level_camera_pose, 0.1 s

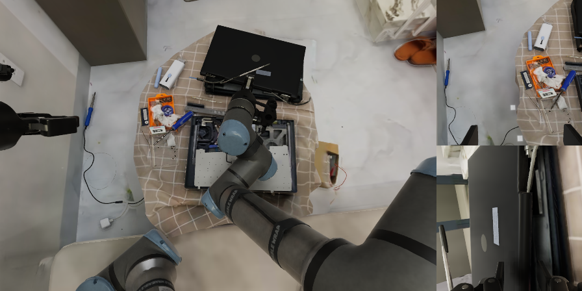R 76 675 439, 20 53 83, -19 85 -50, 38. L -335 407 195, 3 87 49, 99 3 -10, 87. Camera 728, -3 95 32, 100 4 0
R519669360520553583481585450038 L416602299503587549599503490087

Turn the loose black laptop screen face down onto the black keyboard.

R517663351519553583481584450038 L426607304501590543598508480072
